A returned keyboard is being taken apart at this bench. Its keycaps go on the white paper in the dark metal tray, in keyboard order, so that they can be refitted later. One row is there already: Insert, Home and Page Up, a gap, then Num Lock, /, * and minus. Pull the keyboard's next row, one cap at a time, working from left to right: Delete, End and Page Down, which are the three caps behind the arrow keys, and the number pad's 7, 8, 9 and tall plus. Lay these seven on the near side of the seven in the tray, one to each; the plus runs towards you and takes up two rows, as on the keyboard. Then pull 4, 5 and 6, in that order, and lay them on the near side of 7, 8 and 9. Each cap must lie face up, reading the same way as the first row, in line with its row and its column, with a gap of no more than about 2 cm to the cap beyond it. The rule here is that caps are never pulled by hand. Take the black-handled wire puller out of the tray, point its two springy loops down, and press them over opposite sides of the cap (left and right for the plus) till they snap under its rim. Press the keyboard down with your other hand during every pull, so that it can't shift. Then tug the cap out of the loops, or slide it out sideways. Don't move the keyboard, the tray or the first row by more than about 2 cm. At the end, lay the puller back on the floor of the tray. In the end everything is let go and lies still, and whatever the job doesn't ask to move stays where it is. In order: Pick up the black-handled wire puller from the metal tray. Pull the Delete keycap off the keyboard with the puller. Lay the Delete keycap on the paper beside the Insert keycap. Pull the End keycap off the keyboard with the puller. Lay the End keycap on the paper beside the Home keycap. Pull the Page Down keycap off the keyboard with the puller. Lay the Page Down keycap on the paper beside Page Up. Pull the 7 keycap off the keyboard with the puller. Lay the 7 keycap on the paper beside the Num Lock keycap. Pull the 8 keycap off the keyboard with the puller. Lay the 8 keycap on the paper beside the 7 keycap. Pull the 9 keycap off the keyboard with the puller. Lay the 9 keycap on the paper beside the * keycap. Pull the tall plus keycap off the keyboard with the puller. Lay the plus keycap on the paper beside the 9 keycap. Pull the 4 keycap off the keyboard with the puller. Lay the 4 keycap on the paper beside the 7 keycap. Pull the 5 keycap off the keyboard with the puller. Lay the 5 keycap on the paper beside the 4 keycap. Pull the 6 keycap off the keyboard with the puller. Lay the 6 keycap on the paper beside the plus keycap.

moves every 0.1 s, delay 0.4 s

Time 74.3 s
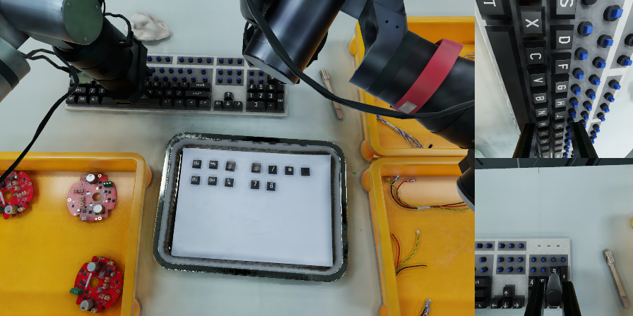C573 R516621337502589546600500497014e567562268 L453643331522597513504485599033e421564263

R497501450500501510490 L501477496
R496504442500501512490e526527460 L503472492
R496507435500501513490e526529450 L511481480498501500500
R495507431501501514490 L518490470497501499500
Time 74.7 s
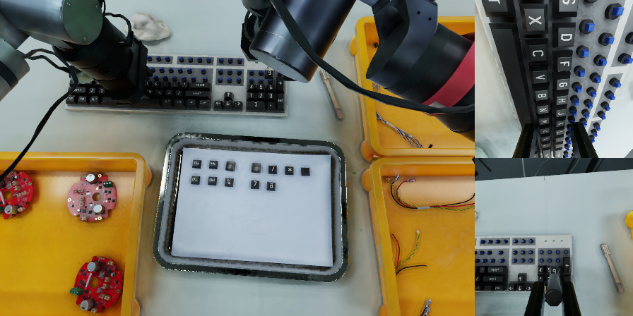C573 R515614329496588547600507496014e573564264 L453641331521597513504486599033e420563262

R494507430501501514490 L526497457497501499500
R494507429500501514490 L529498450497501499500
R495507435500500513490 L535499443496502499500
R496507440500500511490e517503436 L537498440496502499500e505521476
